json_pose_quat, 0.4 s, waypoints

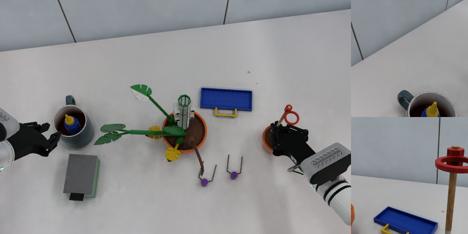R 416 -243 67, 85 33 -41, 36 -93 0, 5. L 436 254 127, 49 -44 -75, -67 -74 0, 27. Camera 102 23 1030, 35 -4 -94, -11 -99 0
{"right": {"position": [0.416, -0.243, 0.067], "rotation": [0.103, -0.825, -0.154, -0.534], "gripper": 0.005}, "left": {"position": [0.436, 0.254, 0.127], "rotation": [0.128, 0.873, -0.335, 0.329], "gripper": 0.027}}

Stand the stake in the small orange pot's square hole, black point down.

{"right": {"position": [0.416, -0.245, 0.063], "rotation": [0.101, -0.825, -0.154, -0.534], "gripper": 0.000}, "left": {"position": [0.437, 0.254, 0.128], "gripper": 0.029}}
